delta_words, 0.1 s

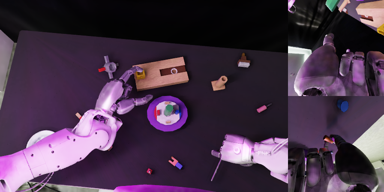R 282 903 28, 3 100 5, 88 0 -48, 13, tips -43 -84 195, -41 -106 196, -24 -78 97, -4 -79 90, 16 -86 80. L -1 776 240, 88 36 31, -32 -3 95, 80, tips -55 57 197, -55 151 197, -24 82 99, -5 83 92, 16 87 82. Camera 953, 0 97 26, 100 0 0

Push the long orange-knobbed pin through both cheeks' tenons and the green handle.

R right 0 tipaway 0 close 13 L right 10 down 14 near 14 tipnear 11 ccw 4 tipright 10 open 2t500500500i500500500m500500500
